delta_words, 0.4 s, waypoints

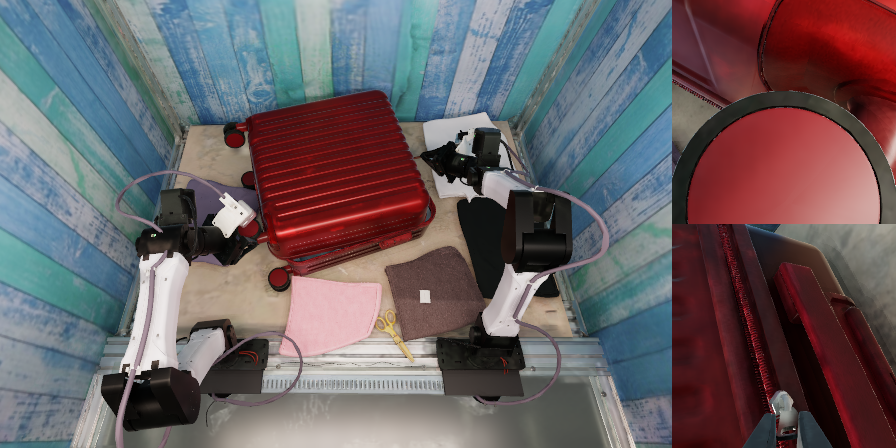R 232 805 672, -63 45 64, 49 86 -12, 8. L -225 751 397, 46 76 46, 71 0 -71, 55. Camera 947, -2 87 50, 100 2 0

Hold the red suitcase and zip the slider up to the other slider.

R left 14 down 9 away 49 tipaway 5 cw 1 close 8 L right 1 up 1 near 2 tipnear 1 cw 1 close 28
